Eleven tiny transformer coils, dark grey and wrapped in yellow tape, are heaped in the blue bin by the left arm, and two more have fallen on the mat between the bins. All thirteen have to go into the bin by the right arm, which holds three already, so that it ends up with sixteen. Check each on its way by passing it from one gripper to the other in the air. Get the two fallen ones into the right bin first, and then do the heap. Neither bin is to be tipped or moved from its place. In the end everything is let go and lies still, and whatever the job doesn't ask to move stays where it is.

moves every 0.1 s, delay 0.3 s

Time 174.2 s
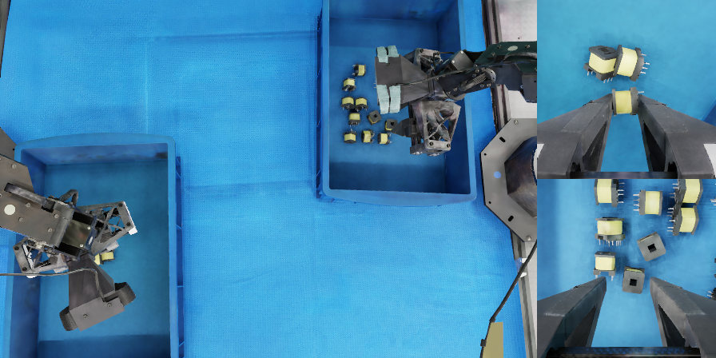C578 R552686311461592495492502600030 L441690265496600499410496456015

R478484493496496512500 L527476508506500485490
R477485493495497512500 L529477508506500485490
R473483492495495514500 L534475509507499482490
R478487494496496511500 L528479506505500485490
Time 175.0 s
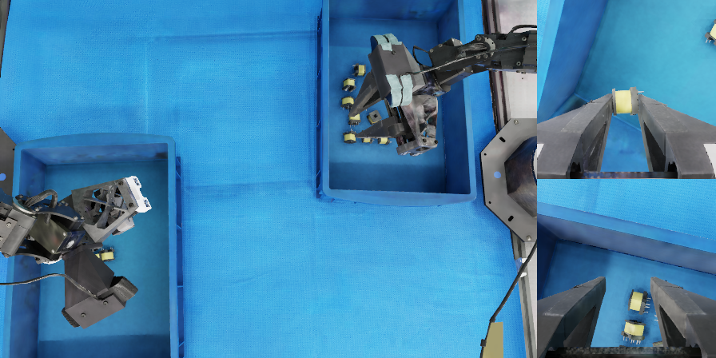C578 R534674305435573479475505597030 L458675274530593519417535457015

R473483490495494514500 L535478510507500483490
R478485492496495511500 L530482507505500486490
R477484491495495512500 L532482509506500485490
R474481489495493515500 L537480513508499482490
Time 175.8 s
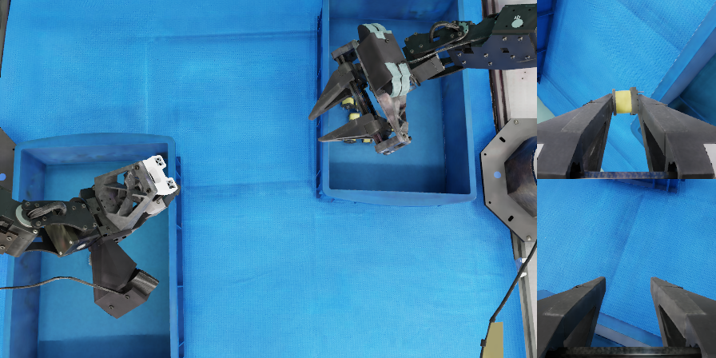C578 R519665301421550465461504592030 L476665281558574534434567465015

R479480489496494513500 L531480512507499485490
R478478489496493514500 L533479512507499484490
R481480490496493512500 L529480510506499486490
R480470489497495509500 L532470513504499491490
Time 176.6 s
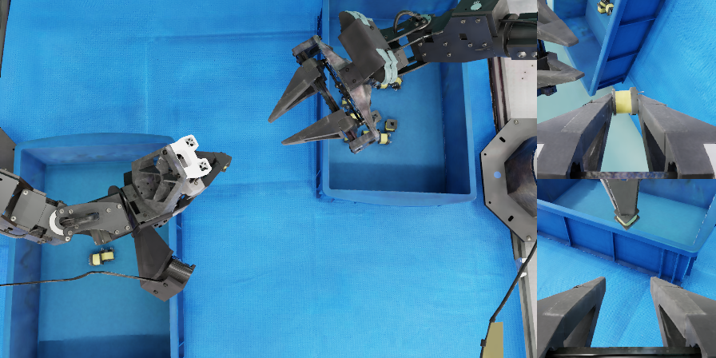C578 R505652296417528452450501587030 L494653289573553543453585476015

R500491496 L506493499
R500491497 L505493498
R500492496 L505493499
R500492497 L504495499
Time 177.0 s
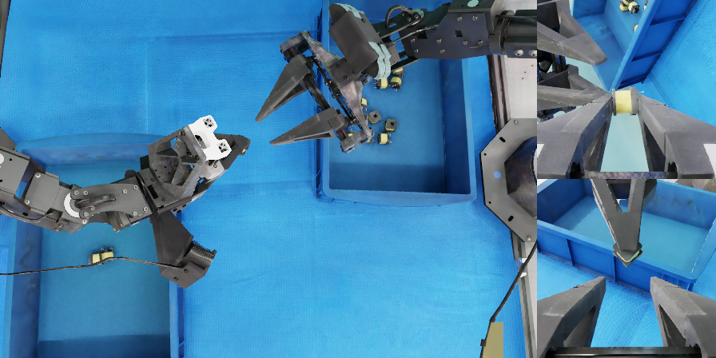C578 R503649295417527451449500586030 L497650291573552544455586475015

R500494497 L503497499
R500497498 L502498499
hold
hold
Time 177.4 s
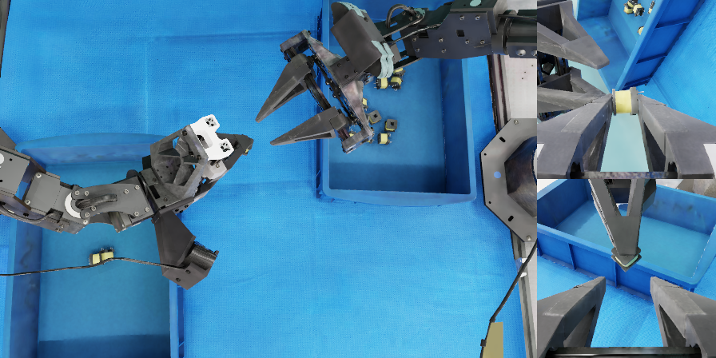C578 R503647294417525451449500586030 L498649291574551544456586475015

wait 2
R495502497
R491503494
R489505493
R492507496
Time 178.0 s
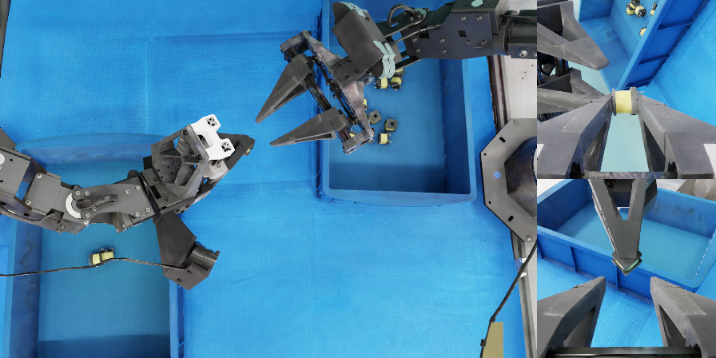C578 R503646294417524450449499586030 L498648291574550544457586475015

R493507498
R493508498
R492508498
R492508497
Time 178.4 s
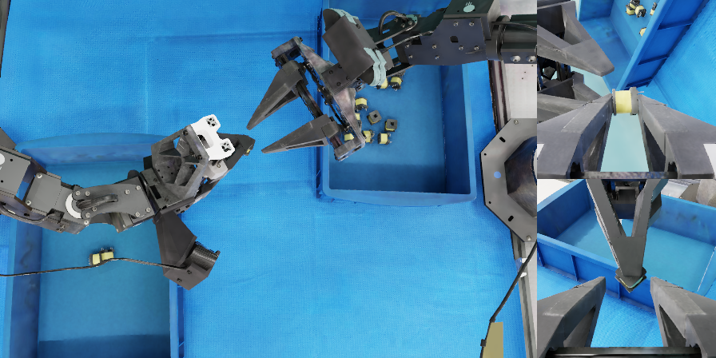C578 R500646291417524450449500586030 L498648291574550544457586475015

R492508497
R494508498
R496507500
R498506501
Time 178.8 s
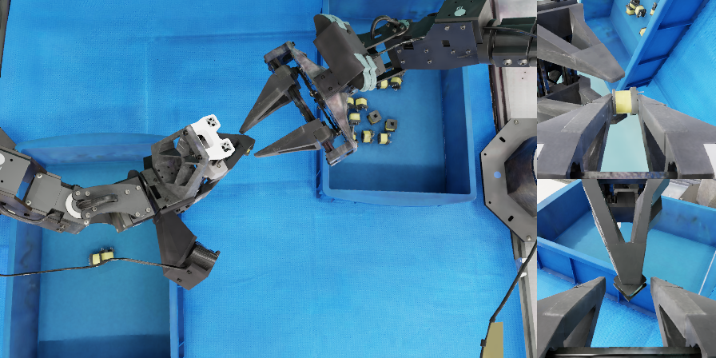C578 R498647290417524450449500586030 L498648291574550544457586475015

R499506501
R499505501
R499505501
R499505501
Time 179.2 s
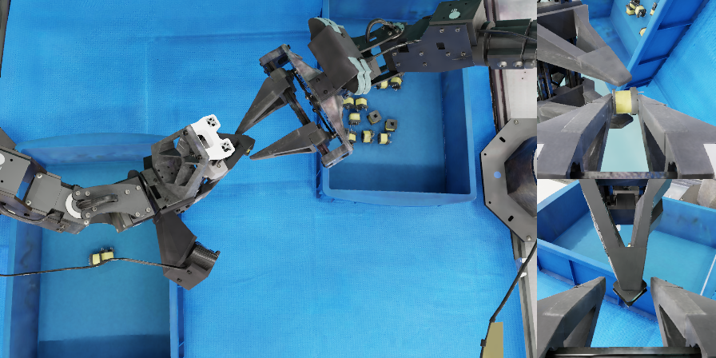C578 R497647290417524450449500586030 L498648291574550544457586475015

R500503501
hold
hold
R500501500500499499469
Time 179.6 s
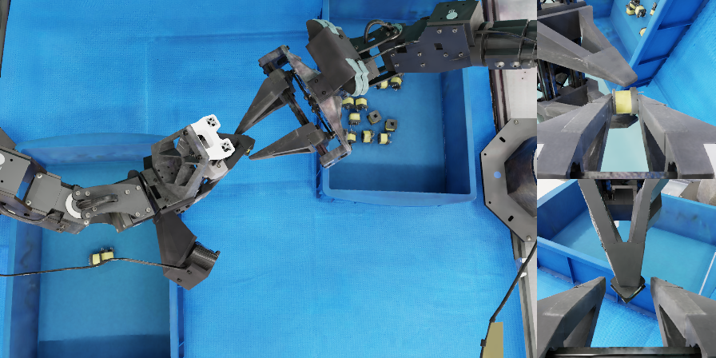C578 R497648290417525450449500586030 L498648291574550544457586475015

R500501500500499499469
R500501500499500500483
R500500500499500500487
R500500501499500500487
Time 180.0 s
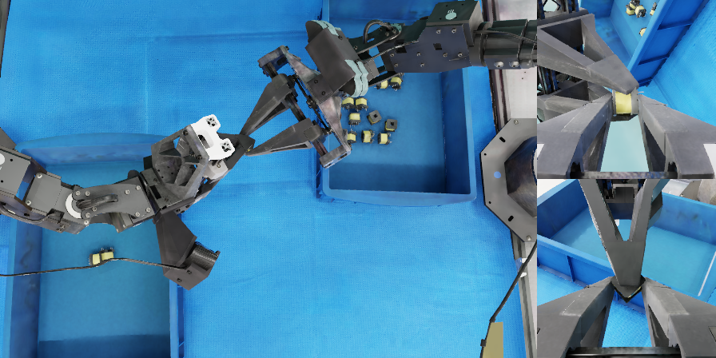C578 R497649290417525450448499586013 L498648291574550544457586474015

R500500500499500500487
hold
hold
hold
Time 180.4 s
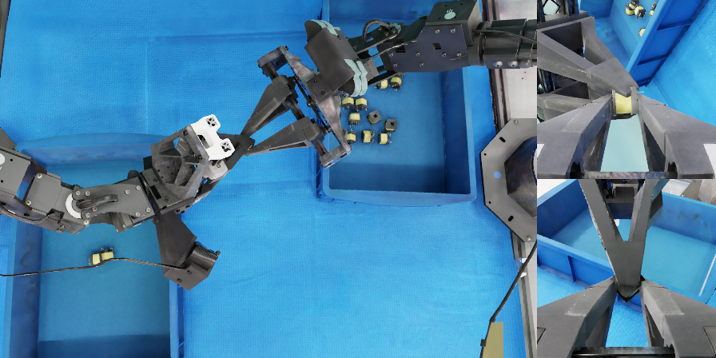C578 R497649290417525450448500585013 L498648291574550544457586474015

hold
L500500500500500500516
L500500500500501500516
L500500500500500500513
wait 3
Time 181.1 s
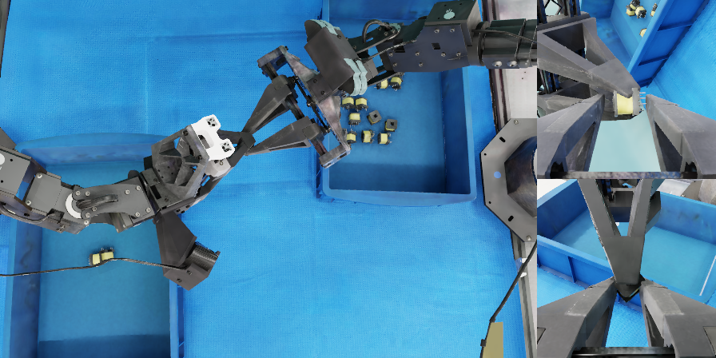C578 R497649290417525450448500586013 L498648291575550544457586475030

hold
L486502493496496503500
L473503486492491505500
R514505505502503493490 L468504481488488505500
R528508510504505487490 L469507481487487506500
R526507510504505489490 L479506487490491504500
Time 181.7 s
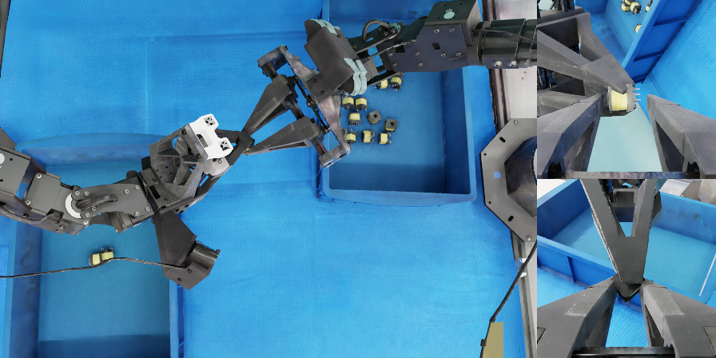C578 R496649290417525450448500586013 L495649290570554546456584469030

R529510512505505489490 L481506488490491504500
R534516511505506485490 L479507487488489504500
R527513509505505488490 L483504488491491503500
R528515510505506488490 L482505487490491503500
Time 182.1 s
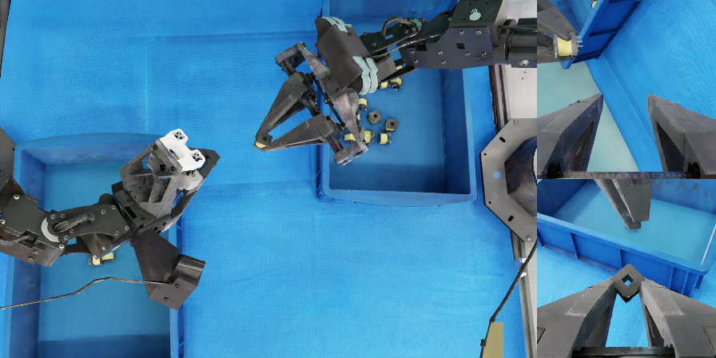C578 R504651292419537455453504588013 L486653285560565547455576452030

R533520510505507485490 L480508486488489504500
R527516509505505488490 L484506488491492503500
R528517509506505488490 L483507487490491503500
R532521511505506485490 L480510485489489504500
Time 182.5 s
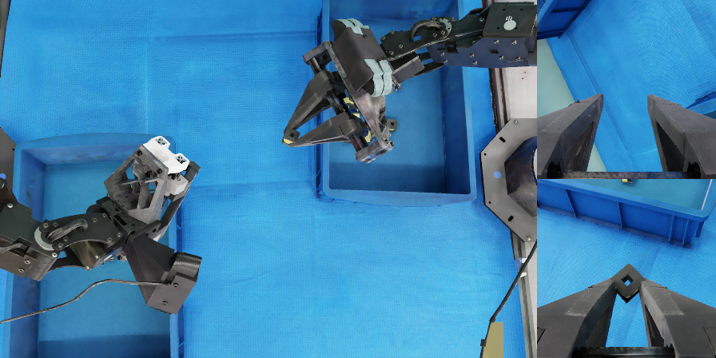C578 R514656295424553462461508592013 L479656281549574546459566437030

R526517510505505488490 L484507488491492503500
R528519510505505487490 L483508488491491504500
R532522510506506485490 L480511487489489504500
R526518508505505488490 L483509489491492504500
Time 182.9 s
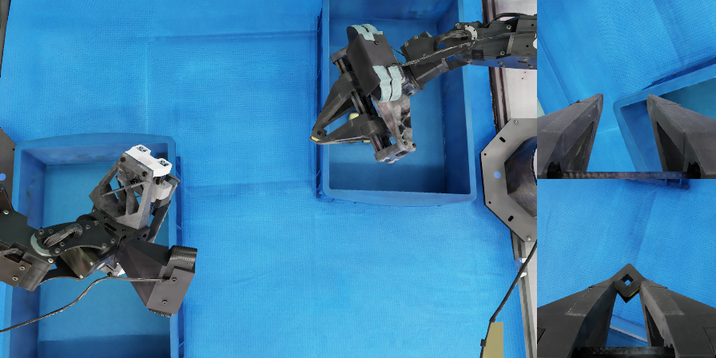C578 R523661298431565470467509594013 L473660278540581543464557426030

R527519508505505488490 L482510488490492504500
R532523509505506485490 L478513487489489505500
R526520507505504488490 L482511490491492504500
R527521507505503487490 L480514490491492505500
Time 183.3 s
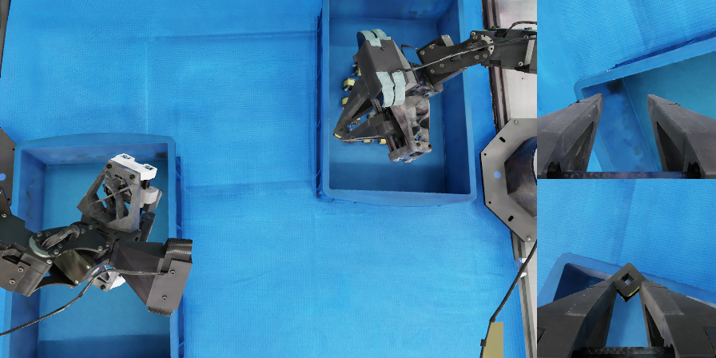C578 R532666300439576477476509597013 L468663274531588537471545416030

R531524507505505484490 L477516489489489506500
R525520505505503488490 L481514491492491505500
R526521505505503487490 L480514491491491505500
R531525506505504484490 L477517490489489506500
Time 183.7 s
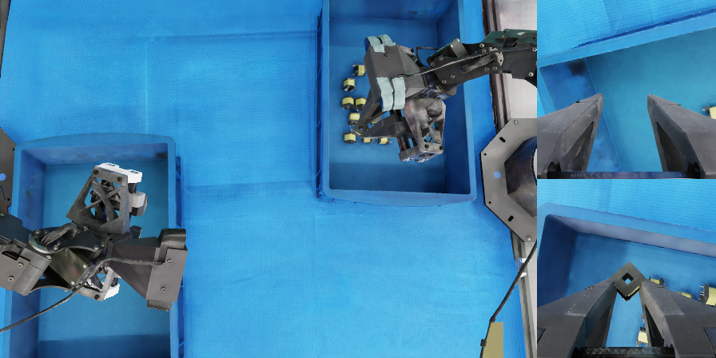C578 R542674304453587486486508599013 L461668269520594528482531407030

R525521505504503487490 L482513492491492504500
R527524504504503486490 L481515493491491505500
R530528505505504484490 L478518491489489506500
R525524504504503487490 L482515494492490505500
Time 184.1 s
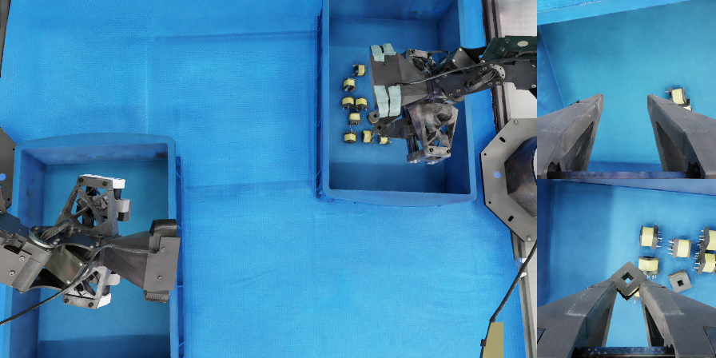C578 R550679306464593492493505600013 L455672266513597520490521403030

R523527503504501489490 L482515494492490505500
R523530504503502490490 L482515493491490505500
R522531503503501490490 L483516494491490505500
R514524502502500493490 L484517495494493504500
